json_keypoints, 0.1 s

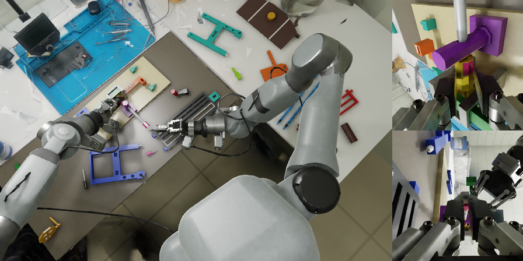R 420 5 58, 54 84 -1, 0 1 100, 9. L 564 48 64, 40 -62 -67, -14 69 -71, 19. Camera 98 34 1074, 22 -14 -96, -55 -84 0
{"right": {"points": [354.7, -96.1, 58.7, 419.5, 4.7, 43.1, 419.6, 5.0, 71.9]}, "left": {"points": [515.7, 122.2, 144.5, 560.9, 60.9, 49.7, 566.2, 34.3, 77.4]}}

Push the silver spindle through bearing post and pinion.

{"right": {"points": [360.6, -94.3, 58.7, 425.2, 6.8, 47.5, 425.2, 7.0, 67.5]}, "left": {"points": [515.6, 122.2, 144.4, 562.2, 54.7, 56.3, 564.9, 40.9, 70.5]}}
